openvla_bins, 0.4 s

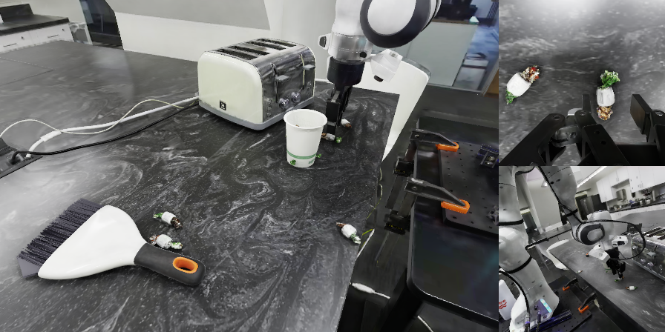R 211 -101 716, 0 81 59, -48 52 -71, 44. Camera 385, 0 -81 -59

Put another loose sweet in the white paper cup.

127 135 134 128 125 126 129
